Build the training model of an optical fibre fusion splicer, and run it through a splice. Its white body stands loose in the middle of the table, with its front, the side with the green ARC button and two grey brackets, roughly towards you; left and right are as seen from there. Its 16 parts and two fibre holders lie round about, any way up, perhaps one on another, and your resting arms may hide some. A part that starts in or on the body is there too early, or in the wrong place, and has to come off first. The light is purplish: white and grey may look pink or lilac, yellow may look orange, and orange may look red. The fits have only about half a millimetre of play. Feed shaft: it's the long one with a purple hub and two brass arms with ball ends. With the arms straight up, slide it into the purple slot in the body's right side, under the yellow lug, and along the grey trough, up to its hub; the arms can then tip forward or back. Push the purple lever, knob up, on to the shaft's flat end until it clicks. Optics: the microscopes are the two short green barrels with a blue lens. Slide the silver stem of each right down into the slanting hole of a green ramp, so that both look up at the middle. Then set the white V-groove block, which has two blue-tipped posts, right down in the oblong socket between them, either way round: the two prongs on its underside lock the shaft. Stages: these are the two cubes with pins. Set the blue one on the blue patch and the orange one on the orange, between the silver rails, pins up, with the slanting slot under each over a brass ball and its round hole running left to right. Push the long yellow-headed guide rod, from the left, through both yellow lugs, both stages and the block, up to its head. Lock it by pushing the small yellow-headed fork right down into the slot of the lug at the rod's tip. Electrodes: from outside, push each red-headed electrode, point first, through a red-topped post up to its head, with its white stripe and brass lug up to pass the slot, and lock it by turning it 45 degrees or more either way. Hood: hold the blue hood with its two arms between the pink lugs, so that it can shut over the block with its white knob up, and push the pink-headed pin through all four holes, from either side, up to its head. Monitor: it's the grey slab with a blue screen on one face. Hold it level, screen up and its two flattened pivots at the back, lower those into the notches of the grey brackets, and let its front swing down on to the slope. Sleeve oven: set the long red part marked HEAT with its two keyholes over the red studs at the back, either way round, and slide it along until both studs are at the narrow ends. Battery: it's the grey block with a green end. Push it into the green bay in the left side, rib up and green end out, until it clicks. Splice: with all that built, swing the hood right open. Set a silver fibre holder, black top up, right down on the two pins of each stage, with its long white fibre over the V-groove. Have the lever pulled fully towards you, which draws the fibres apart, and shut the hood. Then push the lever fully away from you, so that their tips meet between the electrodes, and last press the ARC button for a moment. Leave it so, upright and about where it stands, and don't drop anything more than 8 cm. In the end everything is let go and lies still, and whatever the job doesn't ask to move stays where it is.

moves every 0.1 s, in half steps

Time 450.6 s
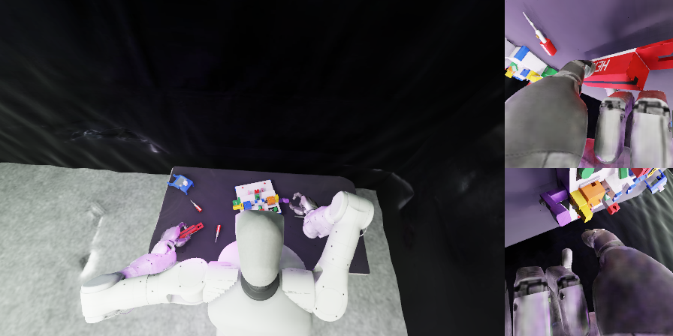C559 R562795379444571542442502419025e589689323 L420818343541586529444499583027e385719261

L510496520
L515494524
L515494524
L515494524500502500500
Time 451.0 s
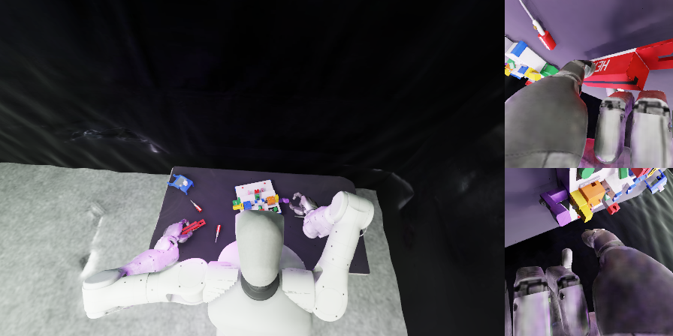C559 R562795379444571542442502419025e589689323 L423817348541587529444499583027e385720264

L515494524
L513494523
L512496521500502500500
L514496522
